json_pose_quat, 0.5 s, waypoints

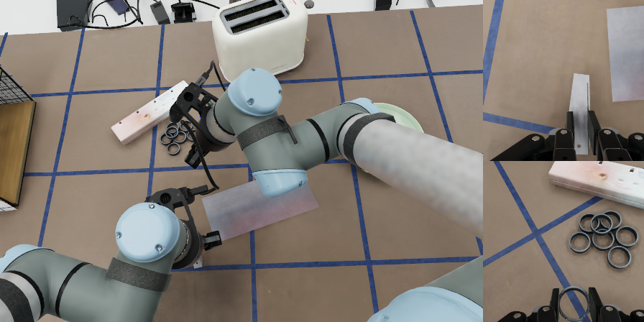R 554 113 81, 14 45 -88, 86 -50 -11, 31. L 344 119 52, 16 1 -99, 23 -97 2, 17. Camera 181 -21 813, 42 4 -90, -3 -100 -6
{"right": {"position": [0.554, 0.113, 0.081], "rotation": [0.165, -0.847, -0.474, -0.176], "gripper": 0.031}, "left": {"position": [0.344, 0.119, 0.052], "rotation": [0.003, 0.990, 0.117, 0.083], "gripper": 0.017}}

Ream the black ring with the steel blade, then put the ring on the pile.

{"right": {"position": [0.588, 0.146, 0.025], "rotation": [0.207, -0.728, -0.604, -0.250], "gripper": 0.000}, "left": {"position": [0.348, 0.120, 0.016], "rotation": [0.001, 0.989, 0.150, 0.001], "gripper": 0.031}}
